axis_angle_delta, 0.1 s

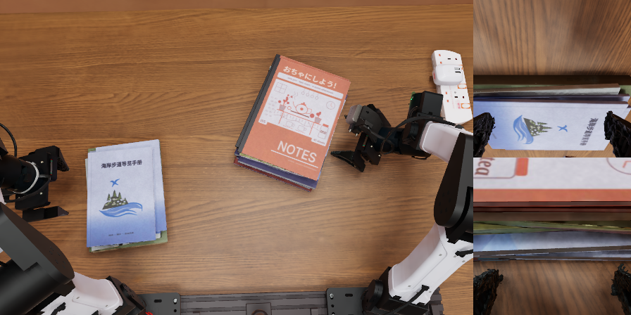R 372 -227 28, 36 68 -64, 90 -42 6, 89. L 241 386 101, 2 -24 -97, 99 10 0, 89. Camera 32 35 897, 32 -1 -95, -3 -100 0

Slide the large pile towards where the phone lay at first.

right position: -1.1 0.5 -1.8; rotation: -0.01 1.00 0.01 3.3; gripper: 9.0
left position: 0.0 0.0 0.0; gripper: 9.0
